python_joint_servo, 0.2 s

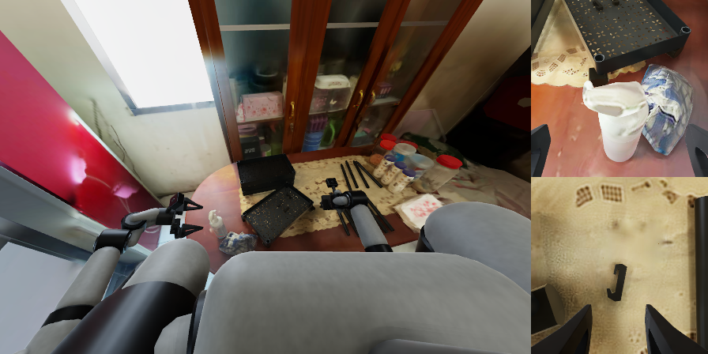R joints 14 20 1 -117 16 65 2, 497 -240 63, 53 2 -85, 6 -100 1, 34. L joints 43 55 42 -114 29 -7 -85, 351 317 173, 26 -83 -50, -95 -30 0, 89. Torso joints 678. Base. Camera 65 60 691, 70 1 -72, 1 -100 0
right.servo_j([0.252, 0.350, 0.020, -2.045, 0.278, 1.134, 0.026])
right.gripper.move(0.034)
left.servo_j([0.745, 0.952, 0.736, -1.985, 0.509, -0.124, -1.484])
left.gripper.move(0.089)
torso.move(0.678)
base.move(0.000, 0.000, 0.000)

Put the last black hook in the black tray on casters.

right.servo_j([0.257, 0.339, 0.018, -2.034, 0.234, 1.123, -0.005])
base.move(0.000, 0.000, 0.001)
